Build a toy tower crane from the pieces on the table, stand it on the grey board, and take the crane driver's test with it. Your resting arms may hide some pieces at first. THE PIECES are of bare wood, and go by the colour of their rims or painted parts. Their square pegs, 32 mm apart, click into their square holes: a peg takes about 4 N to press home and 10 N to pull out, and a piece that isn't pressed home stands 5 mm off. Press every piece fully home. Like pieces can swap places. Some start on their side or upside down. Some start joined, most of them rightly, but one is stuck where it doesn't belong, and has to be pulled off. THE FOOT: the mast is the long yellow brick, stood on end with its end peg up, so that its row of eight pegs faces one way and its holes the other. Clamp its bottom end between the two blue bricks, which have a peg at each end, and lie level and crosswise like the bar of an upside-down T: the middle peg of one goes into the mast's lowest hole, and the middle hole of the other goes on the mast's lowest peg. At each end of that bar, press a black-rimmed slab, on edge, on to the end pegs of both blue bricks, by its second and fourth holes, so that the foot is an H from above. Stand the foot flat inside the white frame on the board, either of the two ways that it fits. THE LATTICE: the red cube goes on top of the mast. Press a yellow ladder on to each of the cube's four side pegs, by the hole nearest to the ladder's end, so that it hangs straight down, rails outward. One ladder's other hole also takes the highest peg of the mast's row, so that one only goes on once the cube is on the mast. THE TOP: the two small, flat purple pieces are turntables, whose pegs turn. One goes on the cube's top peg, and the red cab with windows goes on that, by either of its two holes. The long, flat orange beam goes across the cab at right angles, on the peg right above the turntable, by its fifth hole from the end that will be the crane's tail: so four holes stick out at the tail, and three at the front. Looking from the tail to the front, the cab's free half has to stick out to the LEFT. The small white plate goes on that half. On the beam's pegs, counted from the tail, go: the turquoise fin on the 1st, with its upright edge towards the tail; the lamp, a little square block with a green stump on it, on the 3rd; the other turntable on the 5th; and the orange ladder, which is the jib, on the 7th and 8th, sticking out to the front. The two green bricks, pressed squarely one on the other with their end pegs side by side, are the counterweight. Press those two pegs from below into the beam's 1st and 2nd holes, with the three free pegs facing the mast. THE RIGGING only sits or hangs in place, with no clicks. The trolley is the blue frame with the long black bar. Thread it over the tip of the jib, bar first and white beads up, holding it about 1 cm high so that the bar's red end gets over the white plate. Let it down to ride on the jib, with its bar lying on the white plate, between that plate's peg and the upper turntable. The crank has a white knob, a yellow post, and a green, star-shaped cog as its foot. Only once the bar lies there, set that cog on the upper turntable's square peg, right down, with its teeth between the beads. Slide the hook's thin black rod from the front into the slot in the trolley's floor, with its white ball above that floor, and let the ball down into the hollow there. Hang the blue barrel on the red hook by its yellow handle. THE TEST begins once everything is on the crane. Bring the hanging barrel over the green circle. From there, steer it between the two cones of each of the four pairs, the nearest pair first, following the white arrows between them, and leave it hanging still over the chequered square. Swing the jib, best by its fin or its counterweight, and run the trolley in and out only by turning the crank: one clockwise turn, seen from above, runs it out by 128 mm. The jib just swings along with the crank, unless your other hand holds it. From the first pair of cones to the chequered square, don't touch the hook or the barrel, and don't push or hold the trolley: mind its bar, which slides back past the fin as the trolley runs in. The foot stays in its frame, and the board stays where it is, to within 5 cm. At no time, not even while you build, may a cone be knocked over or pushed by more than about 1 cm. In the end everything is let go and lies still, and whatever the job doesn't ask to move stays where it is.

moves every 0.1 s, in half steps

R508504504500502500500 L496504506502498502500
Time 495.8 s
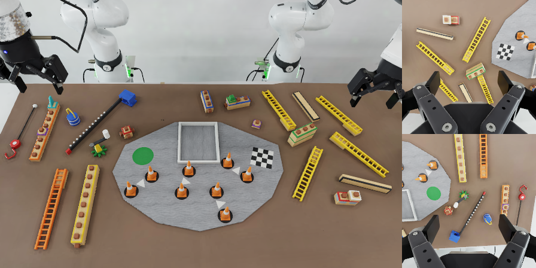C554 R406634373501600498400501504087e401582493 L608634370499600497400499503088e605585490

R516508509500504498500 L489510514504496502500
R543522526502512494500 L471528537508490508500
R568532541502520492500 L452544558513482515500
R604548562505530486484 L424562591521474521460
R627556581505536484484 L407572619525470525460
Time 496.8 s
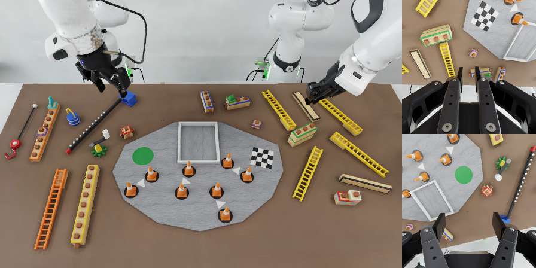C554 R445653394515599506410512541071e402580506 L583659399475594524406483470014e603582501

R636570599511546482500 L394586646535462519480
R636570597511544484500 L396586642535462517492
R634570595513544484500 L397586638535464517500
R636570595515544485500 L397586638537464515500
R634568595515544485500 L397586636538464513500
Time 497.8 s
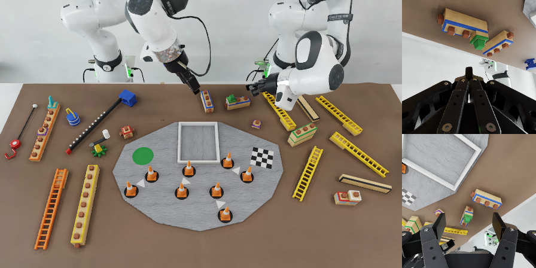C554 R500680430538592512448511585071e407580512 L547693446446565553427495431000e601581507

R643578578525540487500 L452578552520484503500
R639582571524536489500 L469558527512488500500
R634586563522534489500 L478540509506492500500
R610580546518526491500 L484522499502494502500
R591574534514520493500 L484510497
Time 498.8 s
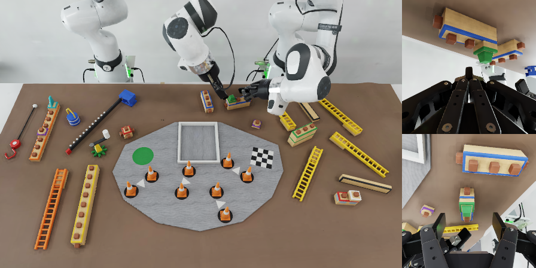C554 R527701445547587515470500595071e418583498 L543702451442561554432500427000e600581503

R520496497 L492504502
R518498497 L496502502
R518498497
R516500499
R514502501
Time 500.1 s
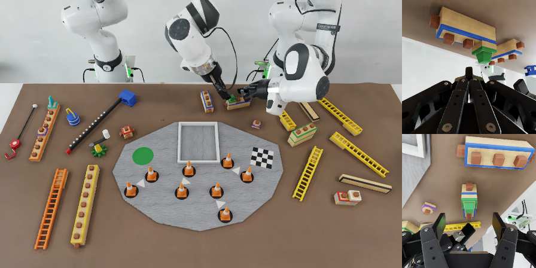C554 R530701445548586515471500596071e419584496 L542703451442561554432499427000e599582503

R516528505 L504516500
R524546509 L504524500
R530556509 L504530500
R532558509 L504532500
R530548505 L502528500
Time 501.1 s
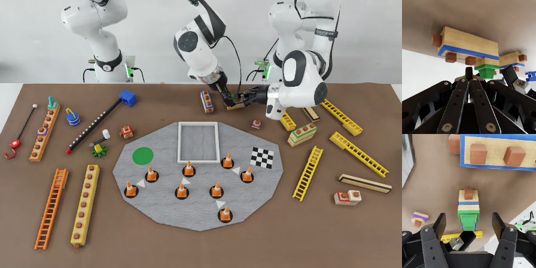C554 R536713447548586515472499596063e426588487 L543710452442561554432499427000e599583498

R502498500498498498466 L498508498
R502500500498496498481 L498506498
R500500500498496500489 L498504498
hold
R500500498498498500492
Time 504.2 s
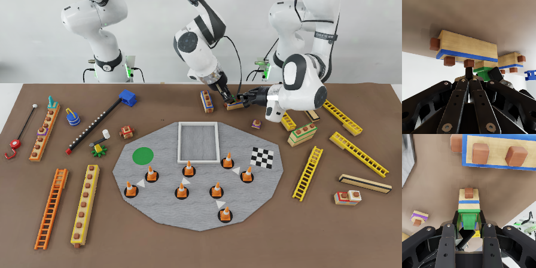C554 R536712447548586516471499596030e426588487 L542711451440559554432498427000e599583495

R502444500 L504562502498502494500
R502442500 L504562502498502494500
R502442500 L504562502498502494500
R502442500 L506562502498502494500
R504442502 L506562502498502494500
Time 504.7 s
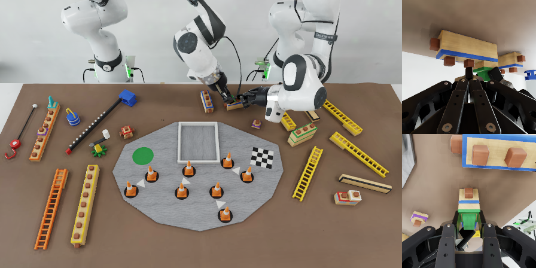C554 R535712447548586516471498596030e425588487 L542711451440558555432499427000e599583495

R504442502 L506562502498502494500
R504442502 L506564502498502492500
R504452502 L506564502498502492500
R500476504 L506564502498502492500
R494500508 L506564502498502492500
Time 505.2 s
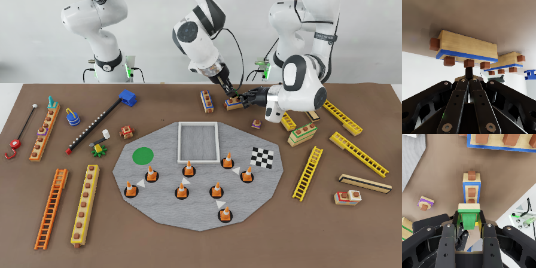C554 R537703446550585515471500596030e423585492 L542711451440558555432499427000e599583495

R492516508 L506564502498502492500
R492520506 L506564502498502492500
R494518502 L506564502498502492500
R498512498 L506564502498502492500
R502506496 L506564502498502492500
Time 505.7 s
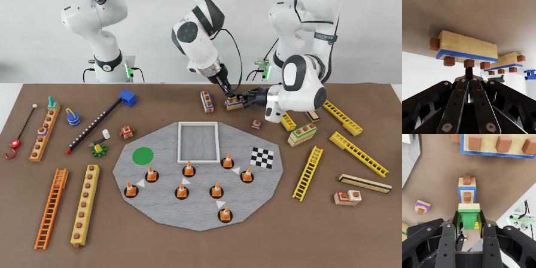C554 R535705448548586515471499596030e423585492 L542711451440558555432499427000e599583494

R504504494 L506564502498502492500
R506502494 L506564502498502492500
R506502496 L506564502498502492500
R506502498 L506564502498502492500
R504502498 L506564502498502492500
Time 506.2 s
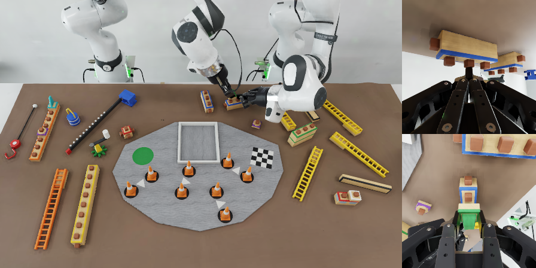C554 R535705447548586515471500596030e423585492 L542711451440558555432499427000e599583494

R504502498 L506564504498502492500
R504500498 L506564502498502492500
R504498498 L506564502498502492500
R504498498 L506564502498502492500
R504498498 L506564502496502492500
L506564502496502492500
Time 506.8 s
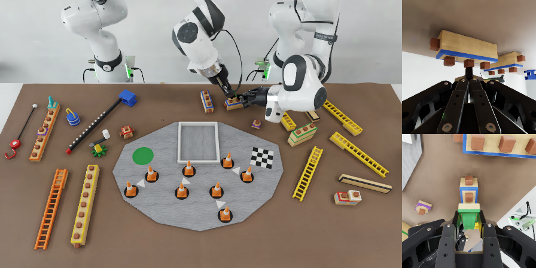C554 R536705447549586514471500596030e423586491 L542711451440558555432499427000e599583494

L506564504498502492500
L506564502496502492500
L506564502498502492500
L506564502498502492500
L506564502496502492500
L506546504496502492500
L508530502498502492500
L508518504498502492500
L508504504498502492500
R498494500 L508502504498502492500
R498490500 L508498504498502492500
R490474500 L508498504498502492514
R482460499500498500490 L508498502498502492513
R448444496500494502490 L508498504498502492513
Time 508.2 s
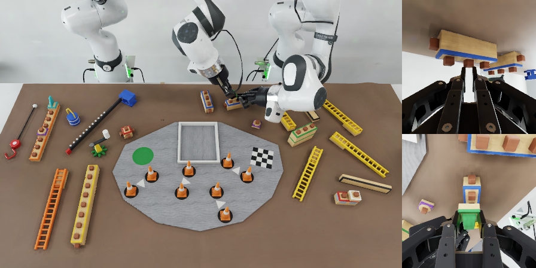C554 R536704446549586515471500596030e422585492 L542711451440558555432498427013e599583495

R420426497500492502490 L508500504498502492500
R374420493496486504490 L510496502498502492500
R332422488494484504490 L514494499498502492500
R300434486494478506490 L524482491498502494500
R288444490492476506490 L535472481498502494500
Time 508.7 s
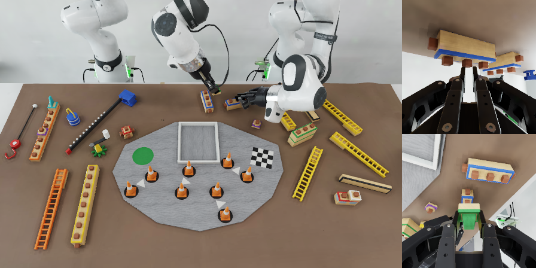C554 R515692441545587519461499592030e412581504 L542710450440559554432499427014e599583495

R284460492492468506490 L557454472494504494500
R286472496492462508490 L575438467494504494500
R290484496492454508490 L603416468484510489500
R296492496494450506490 L621400471474514487500
R302494496496448504490 L643384477461520482500
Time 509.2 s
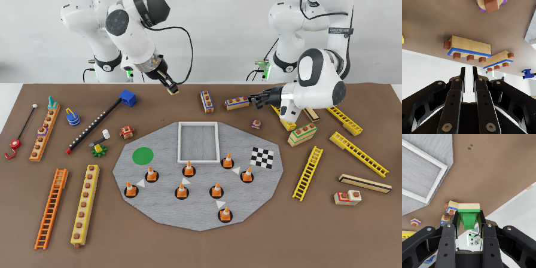C554 R476688435533591526438500578030e402580515 L555701441445566551429495430014e601582501

R306496497498446502490 L659374486453524482500
R308494497500446500490 L668370492447530480500
R312492495500446500490 L674370499445534478500
R316488493502446498490 L674374499445536474500
R318486491504444496490 L672376499447538472500
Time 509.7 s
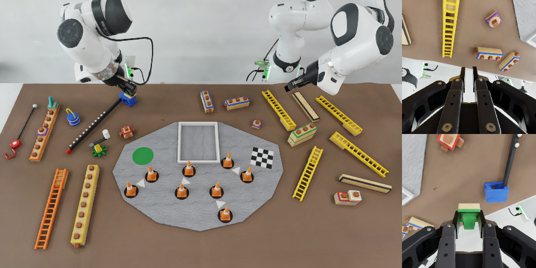C554 R438689431519592535415498552030e399580515 L585679434463587533416484449014e604580524

R322486489506444496490 L672378499451540470500
R322492485510446494490 L672380499453540468500
R327500481512448494490 L670384499457540466500
R327508479516450493490 L668386498461540466500
R331524477516456493490 L650398502467536469500
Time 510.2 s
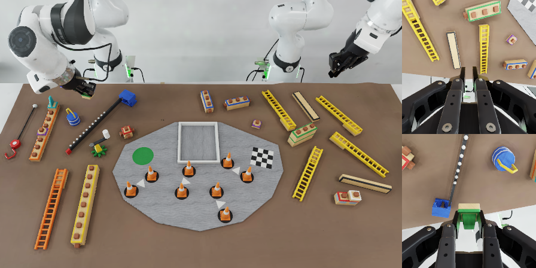C554 R401689427506590542402497520030e397580509 L615658429486599510403489476014e603583540

R333536476516462493490 L634410503471532469500
R339552478514470493490 L600436508481524475500
R343562478512476492490 L572456509487516481500
R365572479510482492490 L548476512492510488500
R383576479508484494490 L534488513496506490500
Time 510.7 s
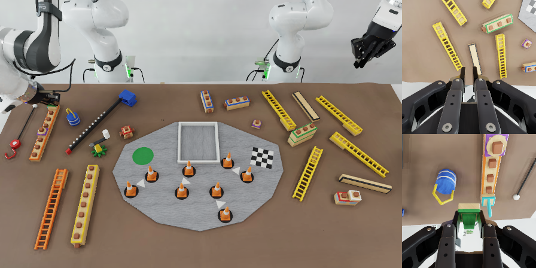C554 R370699423500587549400498504030e395582493 L627648428497600501401497489014e603584544

R423574485506488494490 L527494515496504492500
R452570488504490494490 L525494517498502492500
R480556493502494496490 L525494517498502492500
R494542498502494496490 L525494519498502492500
R502524500500496496490 L519494517498502494500
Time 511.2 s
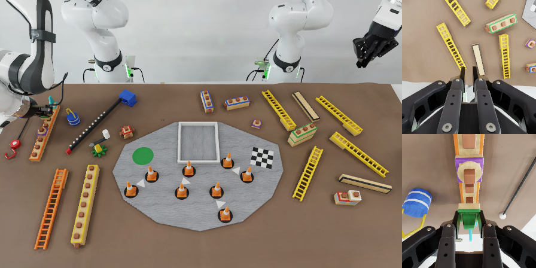C554 R361711421498586551400498500030e394586481 L630648428499600500401499490014e603585544

R504510502500496494490 L513496515
R504502502498498494490 L506500512
R506500502498498494490 L500504510
R506500502498498494490 L498506506
R506500504498498494490 L498504502
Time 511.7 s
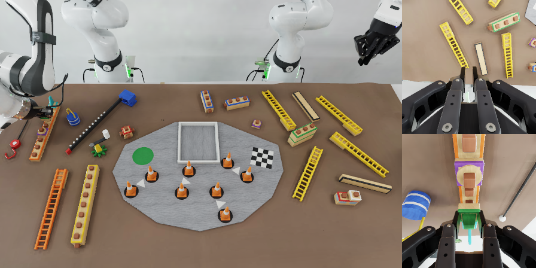C554 R361712421498586551400498499030e394586480 L631647430500600500400500490014e603585547

R506500504
R506500502
R508500502
R510500502
R510500500
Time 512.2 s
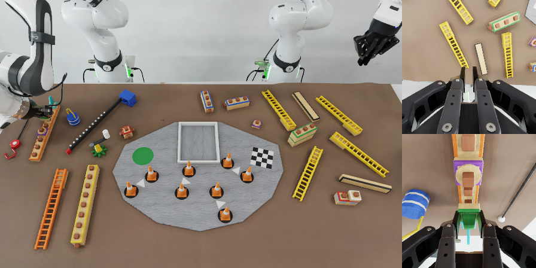C554 R360712421499586551400500498030e394586480 L631647430500600500400500490014e603585547

R510498502
R506498502
R504498502
R502498504
R502498504
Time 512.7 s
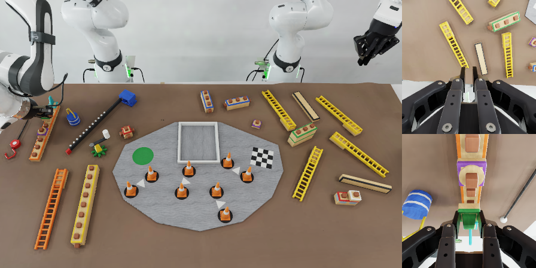C554 R361713421500586551400500499030e394586480 L631647430500600500400500490014e603585547

R502498502
hold
hold
hold
hold
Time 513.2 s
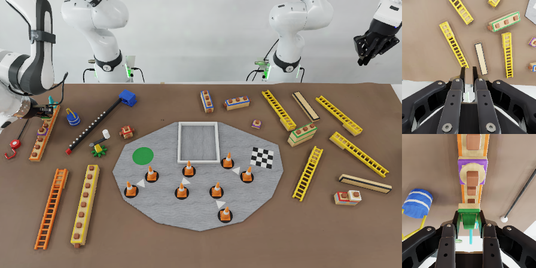C554 R361712421500586550400501499030e394586481 L631647430500600500400500490014e603585547

hold
hold
R498502502
R498502504
R498504502
R500506500
R498504498
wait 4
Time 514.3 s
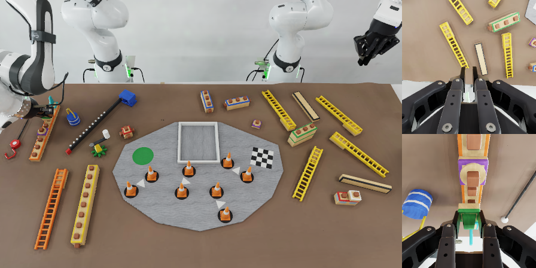C554 R361713422500587550400501499030e394586481 L631647430500600500400500490014e603585547

hold
R498504500
R498506500
R498506500
R498508500
R498508500
R498510500
R498512500
R498516498
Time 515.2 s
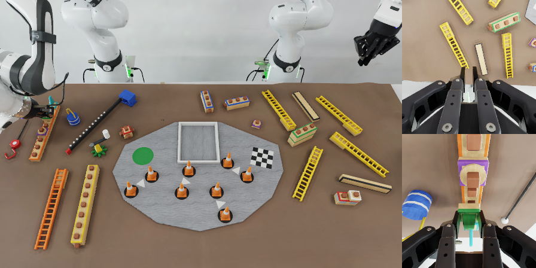C554 R361713422500587550400501499030e394586481 L631647429501600500400500490014e603585546

R498516498
R498516498
R498516498
R498518498
R498518498
R498518498
R498518498
R498518498
R498518498
R498518498
R498518498
R498518498
R498518498
R498518498
R498510498
R498502498
R498494498
R498488498
R498486498
R498484498
R498488498
R498490498
R498492498
R498494498
R498494498
R498494498
R498494498
R498494498
R498494498
R498494498
R498494500
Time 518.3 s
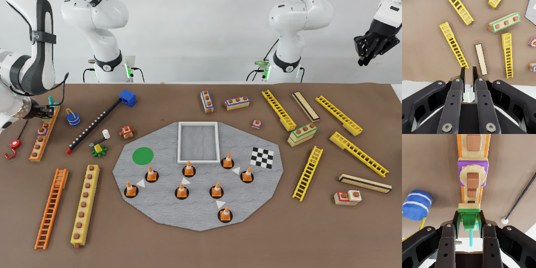C554 R361713421500587550400501499030e394586481 L631647429501600500400500490014e603585546

hold
hold
hold
hold
hold
R498500502504500502490
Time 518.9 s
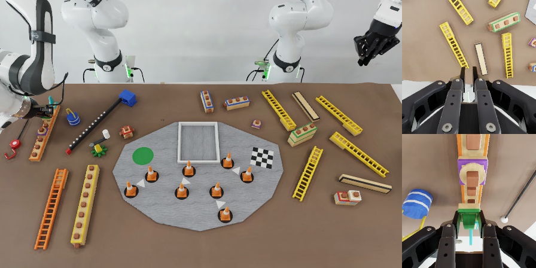C554 R361713422500586550400501499030e394586481 L631647430500600500400500490014e603585546

R496498504
R498500502
R498504498
hold
hold
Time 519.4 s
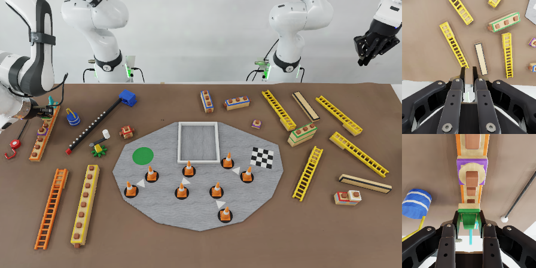C554 R361713422500586552400501499030e394586480 L631647430500600500400500490014e603585546

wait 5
R498502502
hold
R498504502
R498506502
R498508502
R498510502
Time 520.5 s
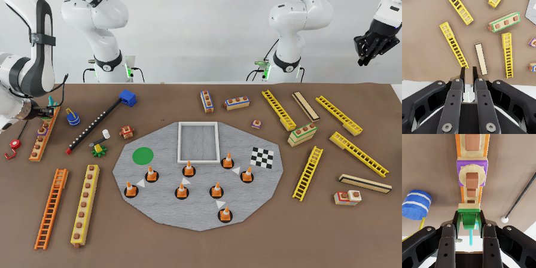C554 R361713422500585552400500499030e394586480 L631647430500600500400500490014e603585546

R498512500
R498512500
R498512500
R498512500
R498514500
R498514500
R498514500
R498514500
R498514500
R498514500
R498514500
R498514500
R498514500
R498514500
R498514500
R498508500
R498500500
R498494500
R498488498
R498486498
R498484498
R498488498
R498490500
R498492500
R498494500
R498494500
R498494500
R498494502
R498494502
R500494502
R500494502
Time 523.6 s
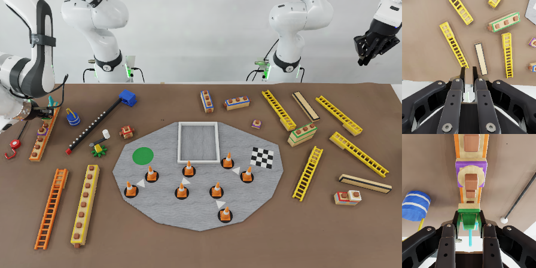C554 R361714422499585552400500499030e394586479 L631647430501600500400500490014e603585546

R500494502
R502494500
R502494500
R502494500
R502494500
R502494502
R502496502
R502498504
R502500504
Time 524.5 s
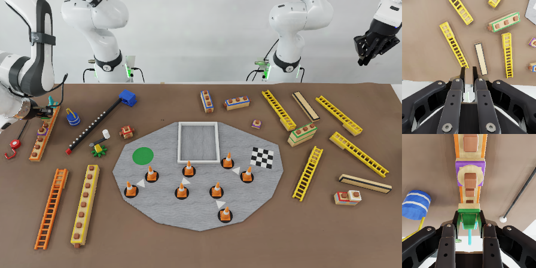C554 R361713421499586551400500499030e394586480 L631647430500600500400500490014e603585546

R502502504
R502502506
R502502504
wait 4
R500496496
R500494492
R500496494
R500498494
R498500496
R498500496
R498500496
R498500496
R498500496
R498500496
R498500496
R498500496
R498500496
hold
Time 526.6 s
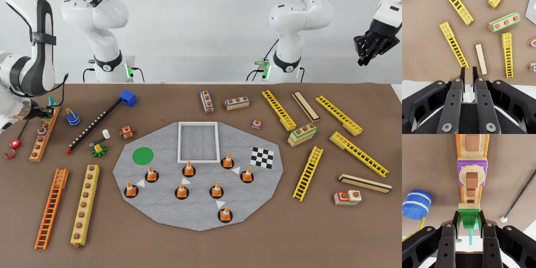C554 R361713421499586551400499499030e394586480 L631647430500600500400500490014e603585546

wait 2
R500504500
R500506500
R498508500
R498508500
R498510500
R498512500
R498516500
R498516498
R498518498
R498516498
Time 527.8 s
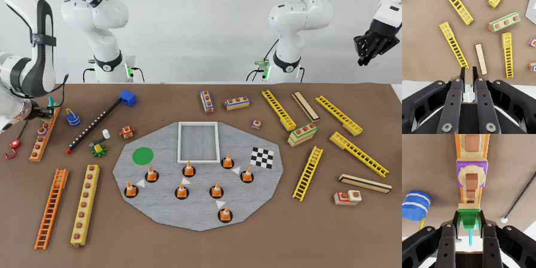C554 R361714422499585552400499499030e394586479 L631647430500600500400500490014e603585546

R498516496
R498514496
R498514494
R498514494
R498514494
R498514494
R498514494
R498514494
R498514494
R498514494
R498514494
R498506494
R500498494
R500492494
R500488496
R500486496
R500486498
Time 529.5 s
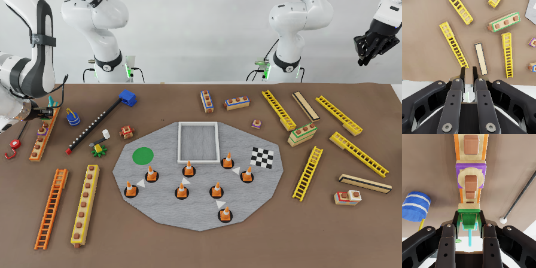C554 R361713421499586552400499499030e394586479 L631647430500600500400500490014e603585546

R502488500
R502492502
R502494504
R502496504
R502496504
R502496504
R502496504
R502496504
R502496504
R502496504
R502496504
R502496502
R502496502
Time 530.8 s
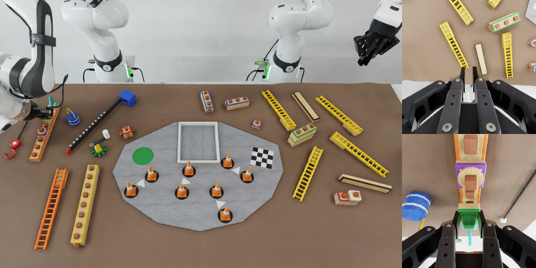C554 R361713421499585552400499499030e394586479 L631647430500600500400500490014e603585546

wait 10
R504500500
R506498498
R504500498
R502502498
hold
hold
hold
hold
hold
hold
hold
hold
hold
R500504500
R500506498
R500508498
R498508498
R498510498
R498512498
R498514498
R498516498
R498518498
R498520498
R496522498
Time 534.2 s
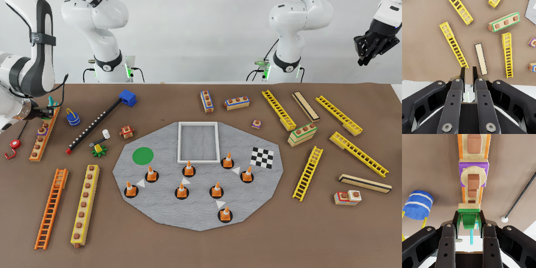C554 R362713421500586552400500499030e394586480 L631647430500600500400500490014e603585546

R496522498
R496522498
R496520498
R496518498
R498516498
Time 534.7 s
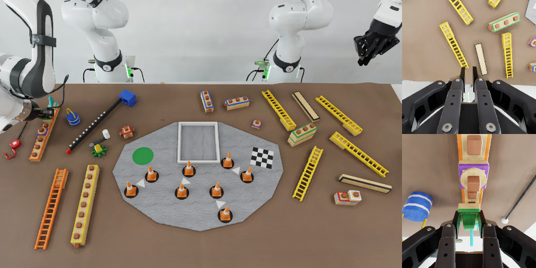C554 R362714421499585552400500499030e394587479 L631647430500600500400500490014e603585546

R498516498
R498514500
R498514500
R498514500
R498514500
R498514500
R498506500
R498498500
R498494500
R498488500
R498486500
R498484500
R498486500
R498490500
R498490500
R498492500
R498492500
R498492500
R498492500
R498492500
R498492500
R498492500
R498492500
R498492500
R498492500
R498492502
R498494502
R500494504
R500494504
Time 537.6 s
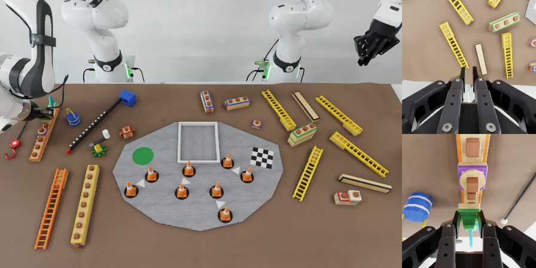C554 R361713420499586551400500499030e394586479 L631647430500600500400500490014e603585546

R500496504
R500498504
R500500504
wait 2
R498500510
R495498518
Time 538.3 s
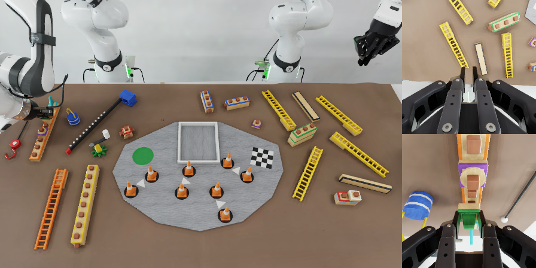C554 R361713421500586552400500499030e394586480 L631647430500600500400500490014e603585546

R495500516
R498502512
R498502508
R498502506
R498502506
R498502506
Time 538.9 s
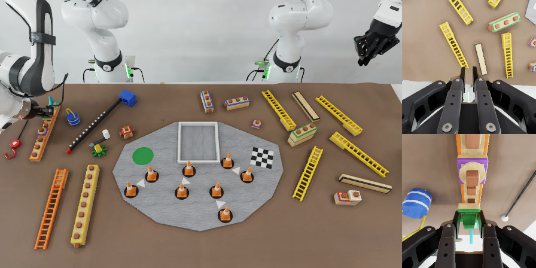C554 R361713422500585552400500499030e394586480 L631647430500600500400500490014e603585546

R498502504
hold
hold
hold
R498502498
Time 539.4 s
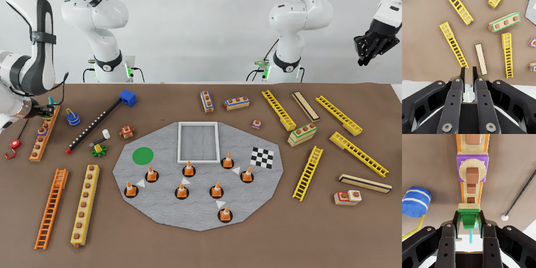C554 R361713423499585552400500499030e394586481 L631647430500600500400500490014e603585546

hold
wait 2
R500502498
R500504498
R500506498
R500506498
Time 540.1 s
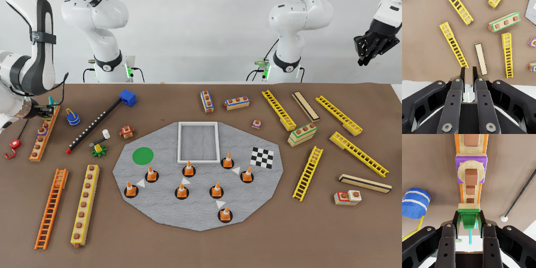C554 R361713423499586551400500499030e394586481 L631647430500600500400500490014e603585546

R500508498
R500508498
R500510498
R498512498
R498512498
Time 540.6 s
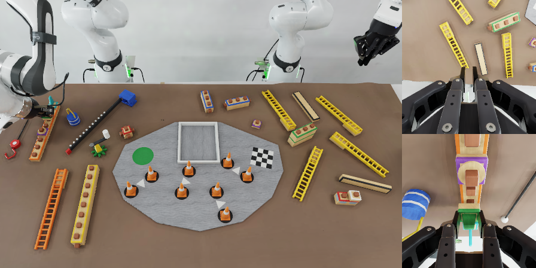C554 R361714423499586551400500499030e394586481 L631647430500600500400500490014e603585546

R498512498
R498512498
R498514498
R498514498
R498514498
R498514498
R498514498
R498514498
R498514498
R498514498
R498514498
R498514498
R498514498
R500506498
R500500498
R500494498
R500488498
R500486498
R500484498
R500488498
R500490498
R500492498
R500492498
R500492498
R500492498
R500492498
R500492498
R500492498
R500492498
R500494498
hold
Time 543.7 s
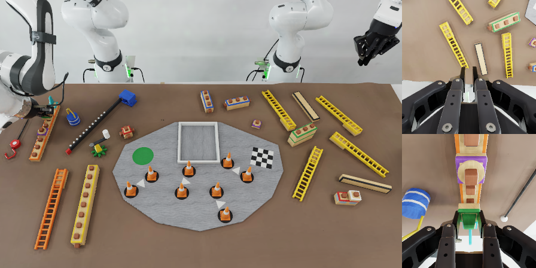C554 R361713423499586551400500499030e394586481 L631647430500600500400500490014e603585546

hold
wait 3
R500500494498500500490
R498498488
R498500490
R498504492
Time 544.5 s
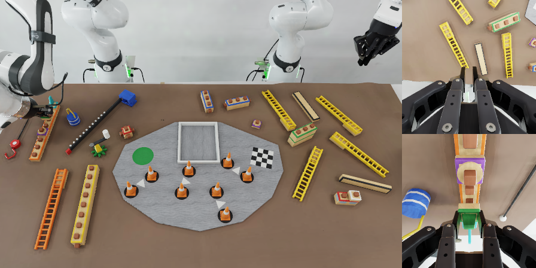C554 R361712422499586551400499499030e394586481 L631647430500600500400500490014e603585546

R500506496
R500506498
R500506498
R500506498
R500506498
R500504498
R500504496
R500502496
R500502496
R500502496
